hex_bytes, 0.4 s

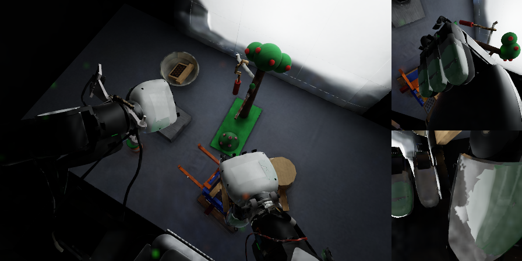R 73 559 82, -50 87 1, 7 5 -100, 82, tips 31 125 74, 32 18 82, 22 75 8, 38 73 -4, 53 71 -16. L -126 529 237, -21 98 -2, 84 19 51, 89, tips 21 -130 81, 22 -16 85, 19 -74 16, 36 -73 4, 52 -73 -8. Camera 740, 0 93 37, 100 0 0

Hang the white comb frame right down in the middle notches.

94C8128277D67228FE4D7800800800800800800800800800800800800800800800800800800800800800014800800800800800800800800800800800800800800800
